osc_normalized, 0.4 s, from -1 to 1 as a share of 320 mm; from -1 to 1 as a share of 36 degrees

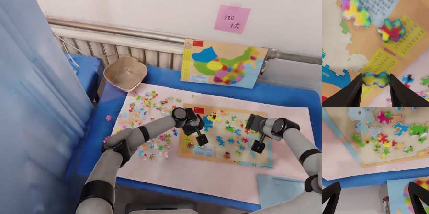R 402 -449 157, 39 -20 -90, 45 89 0, 89. L 441 -154 47, 0 0 -100, -40 92 0, 35. Camera -3 6 1101, 49 -2 -87, -4 -100 0

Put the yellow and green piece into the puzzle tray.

[0.000, 0.000, 0.000, 0.000, 0.000, 0.000, -1.00, -0.021, -0.035, 0.005, -0.001, -0.008, -0.066, 0.31]
